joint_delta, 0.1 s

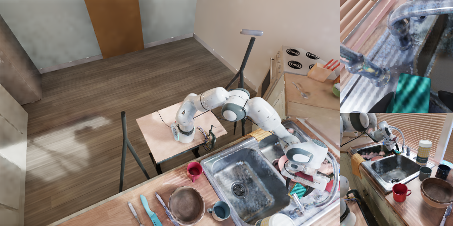R joints 39 40 -10 -84 -25 132 154, 689 333 33, 35 -24 -90, -85 -49 -20, 76. Camera 650 -459 1124, -57 29 -77, 45 90 0

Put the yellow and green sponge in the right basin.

R504502496501501503499501
